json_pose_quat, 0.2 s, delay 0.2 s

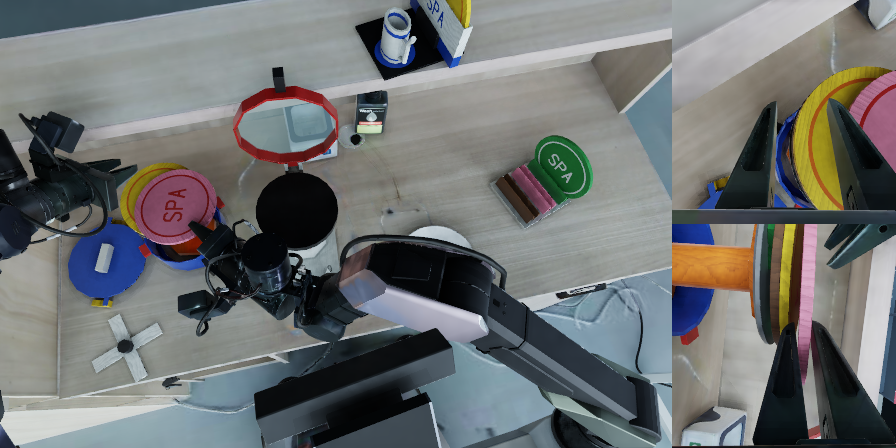R 424 127 175, 82 54 -17, 14 10 98, 8. L 553 209 196, 54 -61 -58, -68 -72 12, 29. Camera 140 0 792, 34 -12 -93, -32 -95 0
{"right": {"position": [0.424, 0.127, 0.175], "rotation": [0.307, 0.363, 0.675, 0.565], "gripper": 0.008}, "left": {"position": [0.553, 0.209, 0.196], "rotation": [0.217, 0.837, -0.303, 0.401], "gripper": 0.029}}

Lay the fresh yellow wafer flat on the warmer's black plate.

{"right": {"position": [0.422, 0.118, 0.198], "rotation": [0.305, 0.368, 0.667, 0.572], "gripper": 0.002}, "left": {"rotation": [0.217, 0.837, -0.302, 0.402], "gripper": 0.028}}
